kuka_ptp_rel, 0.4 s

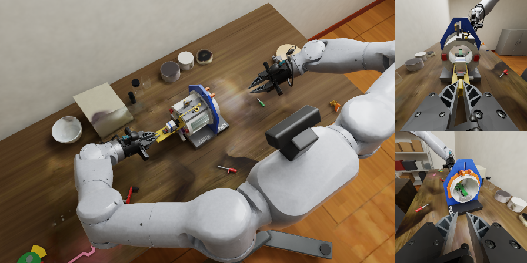R joints -8 -11 -33 -90 63 -24 47, 363 -230 174, 26 85 -46, 95 -30 0, 16. L joints 25 -40 18 -57 -70 -33 -65, 419 164 123, 4 -92 -39, -100 -4 0, 7. Camera -34 286 1134, 35 -23 -91, -56 -83 0

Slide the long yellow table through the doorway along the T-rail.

R: GRIP(16.6)
L: PTP_REL {A1 -0.31, A2 -0.08, A3 0.19, A4 -1.28, A5 0.59, A6 0.58, A7 1.33}
L: GRIP(0.0)
